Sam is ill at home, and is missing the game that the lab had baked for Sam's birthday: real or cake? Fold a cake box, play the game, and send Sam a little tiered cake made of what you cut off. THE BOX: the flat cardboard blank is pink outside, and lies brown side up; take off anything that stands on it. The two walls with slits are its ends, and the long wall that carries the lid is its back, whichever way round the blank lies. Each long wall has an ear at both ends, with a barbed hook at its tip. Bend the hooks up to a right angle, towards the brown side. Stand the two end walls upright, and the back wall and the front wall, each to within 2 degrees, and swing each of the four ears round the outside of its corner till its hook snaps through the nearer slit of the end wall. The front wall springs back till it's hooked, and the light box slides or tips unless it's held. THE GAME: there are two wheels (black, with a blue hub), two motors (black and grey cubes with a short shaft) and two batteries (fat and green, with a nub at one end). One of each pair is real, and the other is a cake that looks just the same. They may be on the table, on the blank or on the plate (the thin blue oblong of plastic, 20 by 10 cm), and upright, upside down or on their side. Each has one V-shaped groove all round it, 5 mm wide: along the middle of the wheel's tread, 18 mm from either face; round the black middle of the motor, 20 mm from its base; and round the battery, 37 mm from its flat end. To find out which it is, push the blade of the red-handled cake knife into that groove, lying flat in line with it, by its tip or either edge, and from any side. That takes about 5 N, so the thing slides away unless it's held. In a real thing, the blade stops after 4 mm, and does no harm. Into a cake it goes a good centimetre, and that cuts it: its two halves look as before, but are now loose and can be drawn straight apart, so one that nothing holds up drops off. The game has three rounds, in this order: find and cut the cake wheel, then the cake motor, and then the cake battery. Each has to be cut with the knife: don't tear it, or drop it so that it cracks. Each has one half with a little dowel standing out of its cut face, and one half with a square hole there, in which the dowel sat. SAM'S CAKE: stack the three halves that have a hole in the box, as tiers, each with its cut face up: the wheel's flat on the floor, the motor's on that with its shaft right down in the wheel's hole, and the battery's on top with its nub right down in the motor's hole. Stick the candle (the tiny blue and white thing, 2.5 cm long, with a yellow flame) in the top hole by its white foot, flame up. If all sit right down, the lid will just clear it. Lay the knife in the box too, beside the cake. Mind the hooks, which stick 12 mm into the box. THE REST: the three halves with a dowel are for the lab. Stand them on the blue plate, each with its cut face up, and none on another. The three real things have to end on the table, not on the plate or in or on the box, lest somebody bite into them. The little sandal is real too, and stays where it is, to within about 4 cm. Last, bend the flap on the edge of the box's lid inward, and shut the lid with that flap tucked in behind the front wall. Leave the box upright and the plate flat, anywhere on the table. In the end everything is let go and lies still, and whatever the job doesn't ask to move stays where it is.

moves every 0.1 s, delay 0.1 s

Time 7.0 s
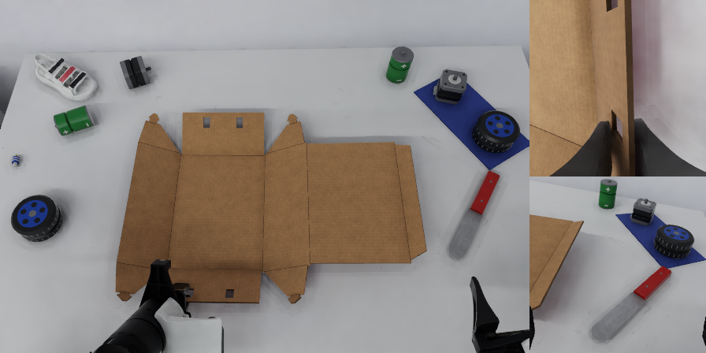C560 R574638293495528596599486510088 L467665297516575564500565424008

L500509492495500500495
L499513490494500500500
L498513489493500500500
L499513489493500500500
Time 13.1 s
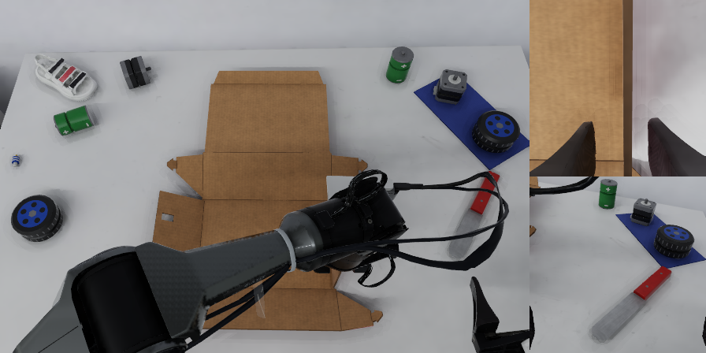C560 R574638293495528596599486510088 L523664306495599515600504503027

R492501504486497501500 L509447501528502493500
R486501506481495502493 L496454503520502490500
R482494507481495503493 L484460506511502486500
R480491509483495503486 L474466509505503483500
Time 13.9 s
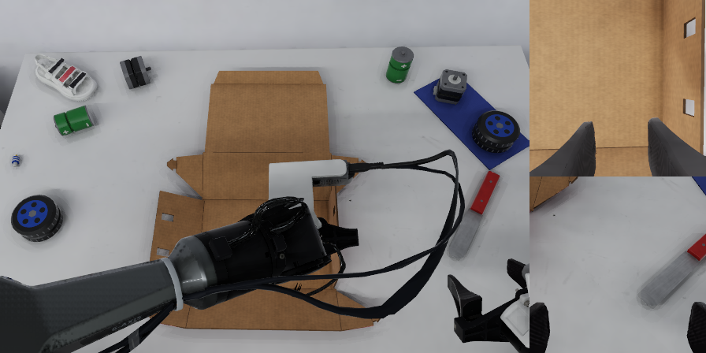C560 R565641295482560578597498524072 L508647307510593535599487504027

R486493510491500500489 L479482507503505483500
R483493511489499500494 L472481509502505481500
R488492509493500500500 L484482508504504484500
R487492510492499499488 L485484509504504484500
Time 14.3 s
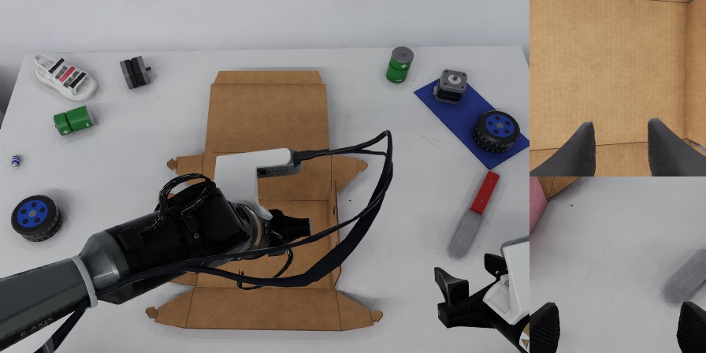C560 R560641297480569570597502525061 L497645308522592533597476503027

R483493511490500499489 L481485509504503483500
R479493512488500499495 L473486512504503481500
R485493509491500500500 L484486511505502484500
R484494510491501499488 L484487513506502484500
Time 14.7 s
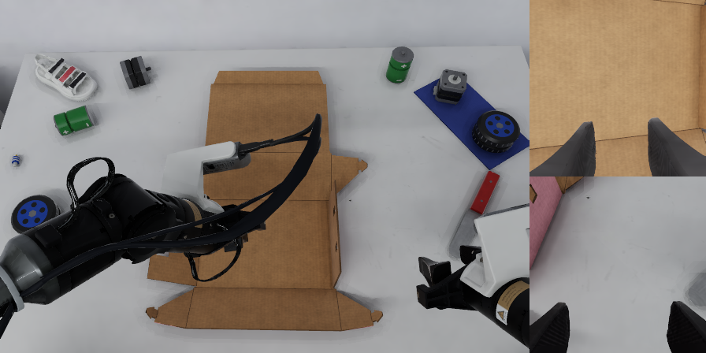C560 R554641300479577561597506526051 L486644308534590529593464503027

R479496511489502498488 L478488514505501484500
R474496513487503498494 L470490516505501482500
R481495510491503498500 L480490514506500486500
R480496511492503497488 L479493512505500486500
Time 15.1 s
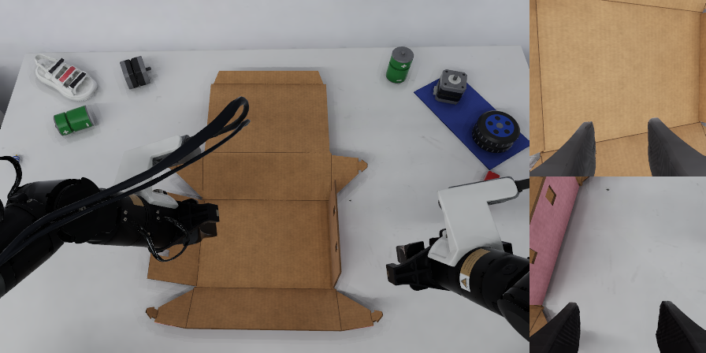C560 R546642303481585550597509523039 L476643310546584528587452501027

R476496512491505497488 L474495512503500485500
R471496515489507497494 L466498512502500484500
R482494511492506497500 L479496510502500487500
R483495510494506496500 L483499508501500488500
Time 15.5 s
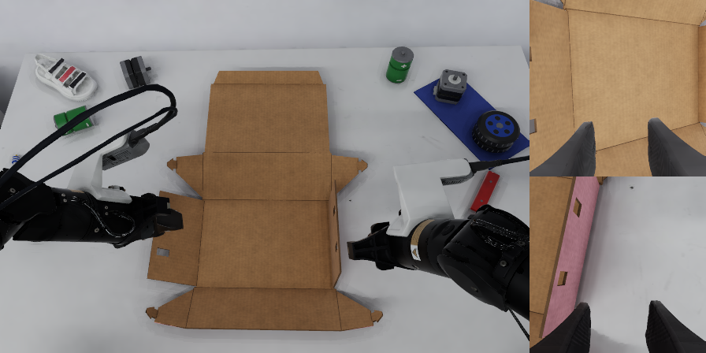C560 R536644307484590540598510517028 L465643312556578529581441500027

R483497509494507496500 L486500507500500488500
R482496509494508497500 L485501507500500488500
R486494508495507496500 L489500507500500489500
R491492507496505496500 L493498507500499489500
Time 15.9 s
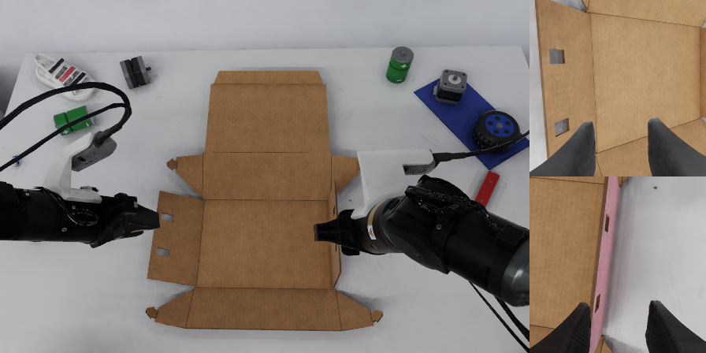C560 R528647311489594533599509509028 L457645313562574527577436500027

R498490504498504497500 L499497506501499491500
R501491502499503497500 L500496506501499491500
R502491500499503497500 L500496506500499491500
R502491500499504496500 L500497505500499490500
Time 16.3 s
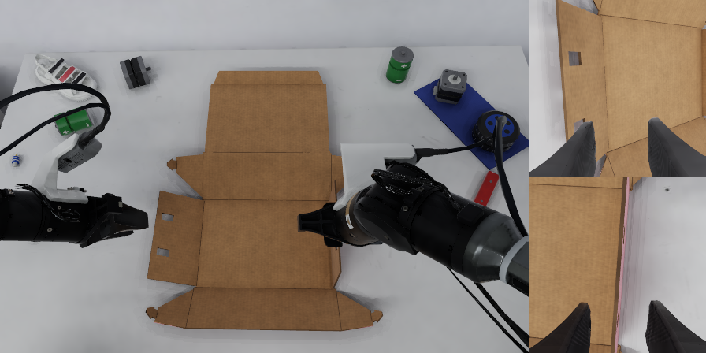C560 R524649313492595530600507505028 L454646313564572527575433499027

R503490501499504496500 L500496506500499490500
R503490501499503496500 L500495506501499490500
R504490501499503496500 L500495506501499490500
R506488501500502496500 L502494506501498491500
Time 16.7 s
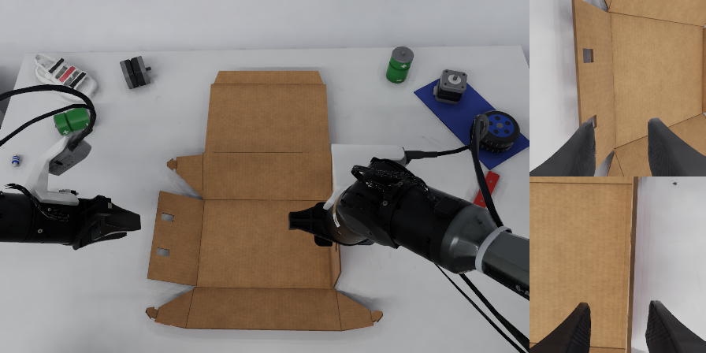C560 R522651313494596527600506501028 L451648313567570525572431500027

R507486500500502497500 L505493506501498492500
R508485499501501497500 L507492506501499492500
R509484499501500497500 L508492506501499492500
R509484499501500497500 L508491506502499492500
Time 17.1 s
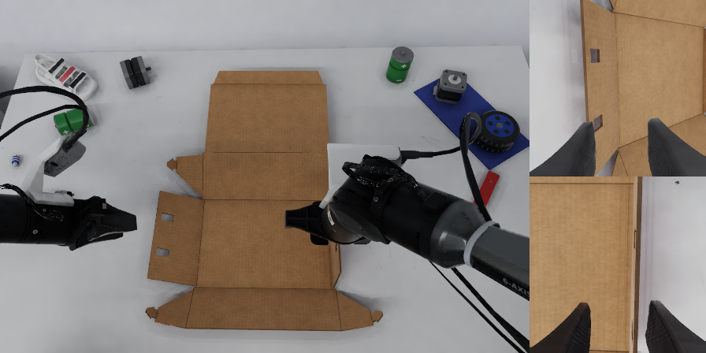C560 R521651314495596526600505499028 L450649313567569525572430501027

R509484499501500497500 L508490506502498493500
R508486499 L507492506502498494500
R506489499 L505495504501499496500
R504493499 L503497502
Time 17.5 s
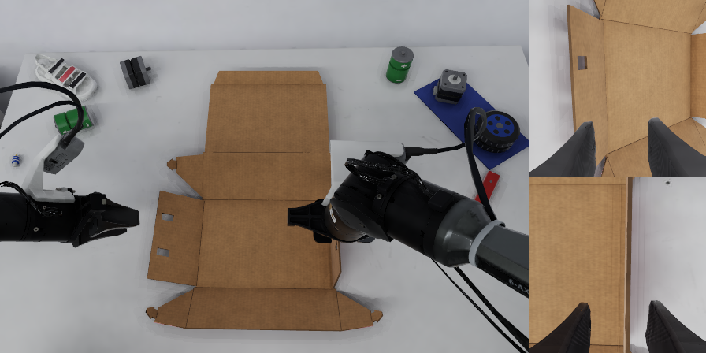C560 R523649313497596526600504499028 L451647314570566527568427501027

R502497500 L502498500
hold
hold
hold
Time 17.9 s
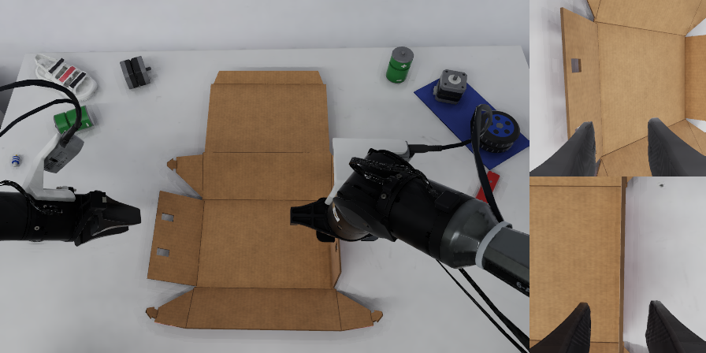C560 R523648313498596527600503499028 L452646315571565527567426501027

L500510501
L500518501
L499518501
L498519501
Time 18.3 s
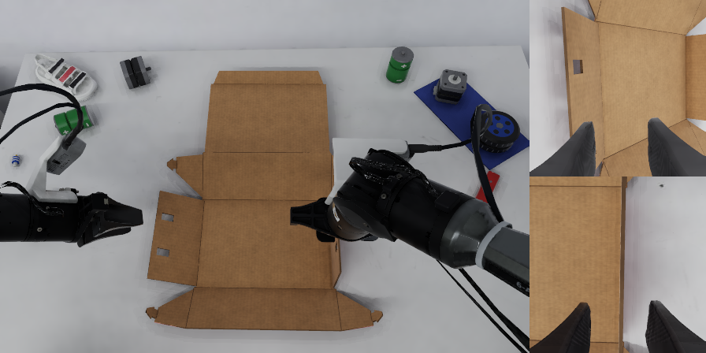C560 R523648313498596527600503499028 L452649315572564527566425500027

L498518500
L499518500
L499516499
L499513499
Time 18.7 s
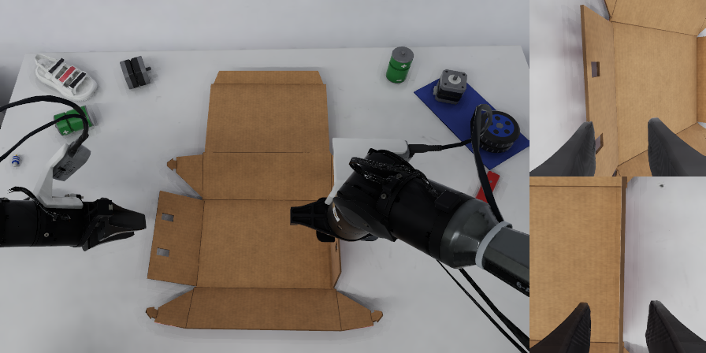C560 R523648313498596527600503499028 L452653316572564528566425500027

L500512498
L500512497
L500513497
L501512497499500500500
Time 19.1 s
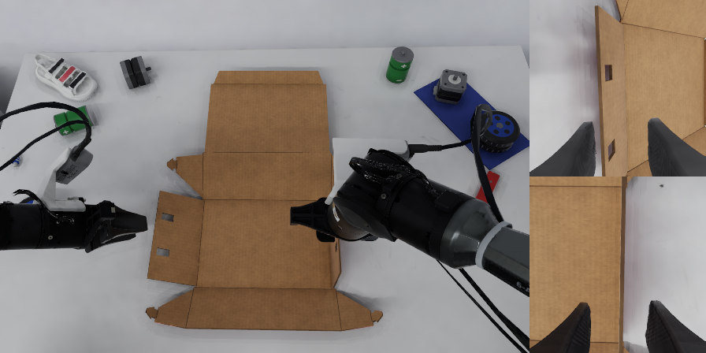C560 R523648313498596527600503499028 L452656316572564528566425500027

L501509496
L501506496
L500504496
L500504496
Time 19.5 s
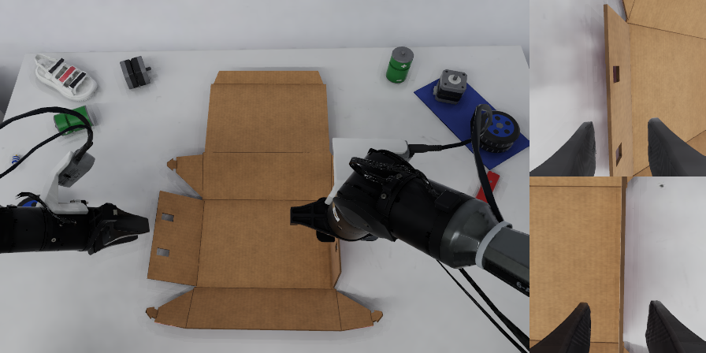C560 R523648313497596527600503499028 L452658316572563529566424501027

L500504496
L500503496
L500503496
L500502497
L500501497
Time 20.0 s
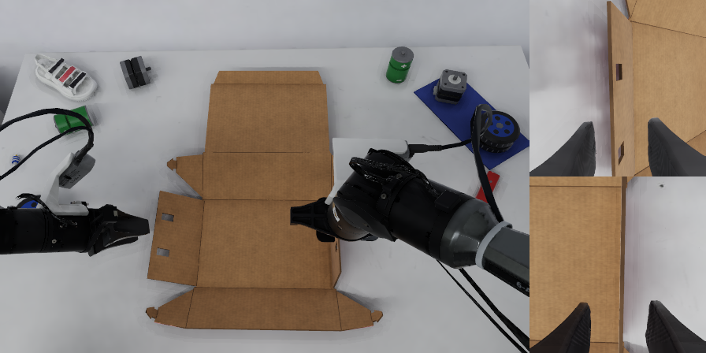C560 R523648313498596527600503499028 L452659316572563528566425501027

L500501498
hold
hold
hold
hold
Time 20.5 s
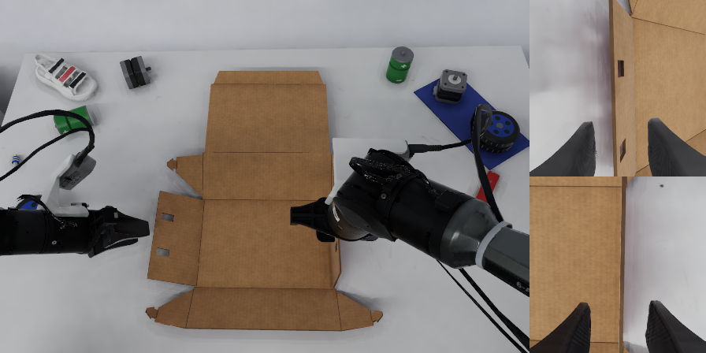C560 R523648313498596527600503499028 L452659315572564528566425501027

hold
R500508504 L507505502
R500515508501500500500 L513510504501501501500
R500521510 L516513506
R501524509 L515512508
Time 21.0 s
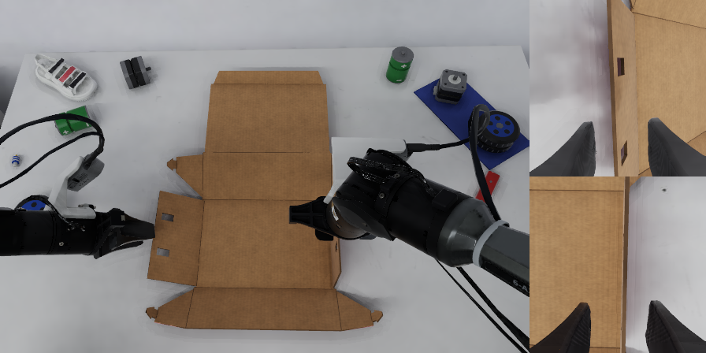C560 R523649315497596528600503500028 L454661315572565527567426500027

R501522506 L512510508
R501516504 L508506506
R501513503 L507505505
R502513502 L507504504
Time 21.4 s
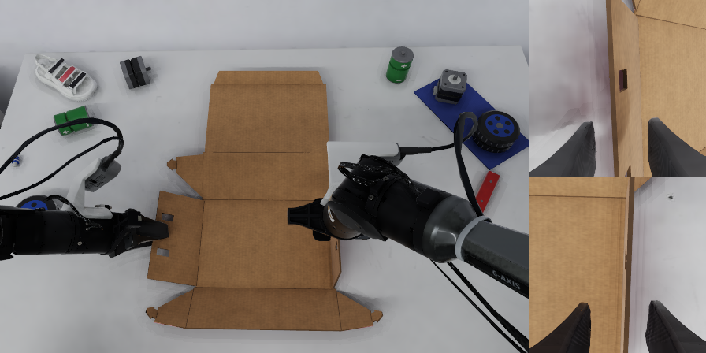C560 R523654317497596528600503501028 L458665317571565527567426500027

R502514502 L507504504
R503514502 L507504504
R502514503 L507504504
R502513502 L507504503
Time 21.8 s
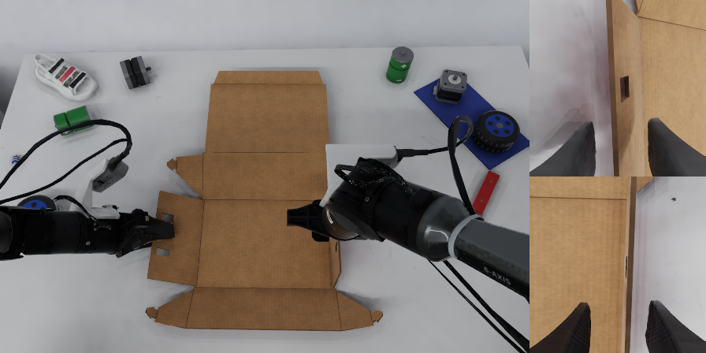C560 R523657317497596528600503501028 L460666318571565527568426500027

R502510501 L505502503
R502507500 L503500502
R503506500 L502498502
R503506500 L502498501
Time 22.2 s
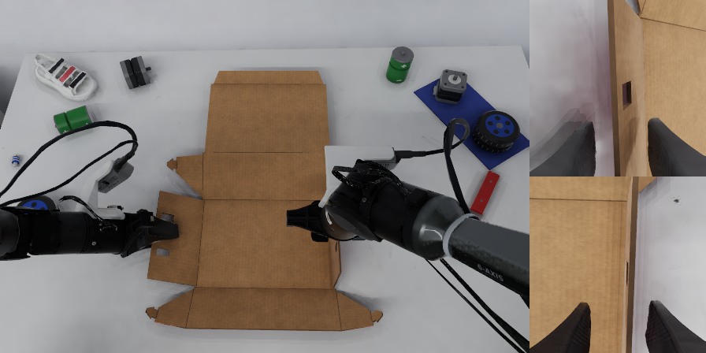C560 R523658318497596528600503501028 L461668318571565527568426500027

R503505500 L502498501
R502504499 L502498501
R501502499 L501498501
hold
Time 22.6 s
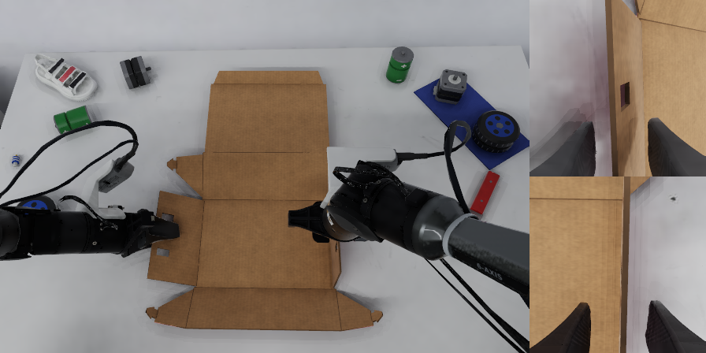C560 R523659318497596528600503500028 L461667318571565527567426500027

hold
hold
R500500500500500500473 L501499501500500499473
R500500500500500500473 L501499500500500499473
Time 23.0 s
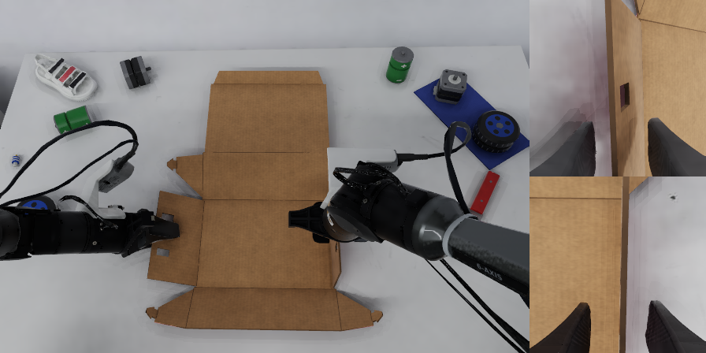C560 R523659318497596528600503500021 L461667318571565527567426500020

R500501500500500500487 L500499500500500499487
L495508501500499504500
L494508501500500504500
L494508500500500504500
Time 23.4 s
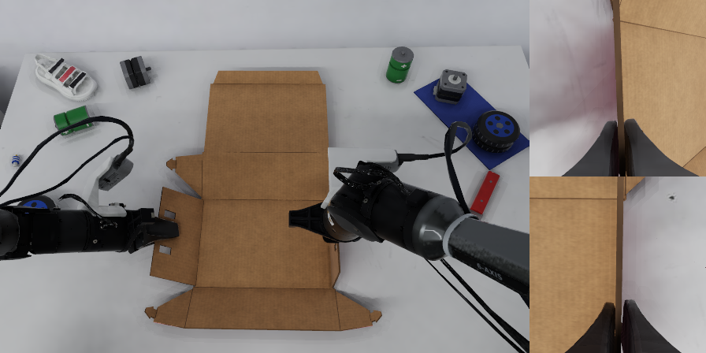C560 R523659318497596528600503499002 L463665318574561527564423500003

L496505500500500504499
L498502500500500504499
R500500500 L500499500500499504499
L502497500500499504499
L504496500500499509499
L505495500500499514499
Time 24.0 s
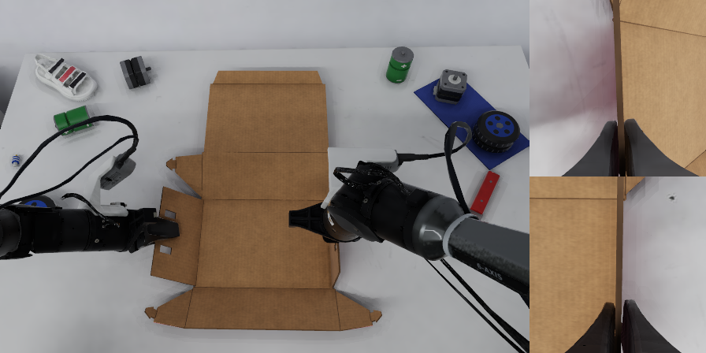C560 R523659318497596528600503499002 L463665318572564528567425500003

R499500500500500499499 L506494500499499518499
L507494500499499519499
R499500500500500498499 L507495501500499519499
L506495501500499519499
